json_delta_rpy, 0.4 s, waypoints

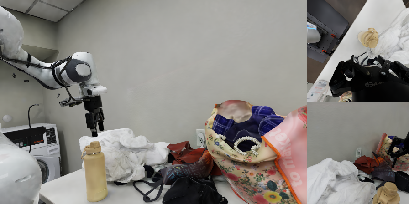R 365 206 301, 12 1 -99, 78 62 10, 89. Camera -60 -444 427, 79 62 -1, 61 -78 -8

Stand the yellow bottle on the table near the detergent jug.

{"arm": {"position": {"x": 6.5, "y": 63.6, "z": 8.2}, "rotation": {"roll": -0.6, "pitch": 7.0, "yaw": -25.2}}}
